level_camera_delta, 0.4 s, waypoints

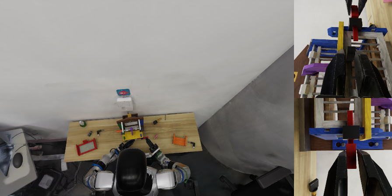R 19 1101 209, -62 -2 78, 0 -100 -2, 11. L -74 1092 192, 78 1 62, -1 100 0, 10. Camera 1205, 2 90 43, 100 -2 0

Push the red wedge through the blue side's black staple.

R496499499499499502489 L499501500500500500513
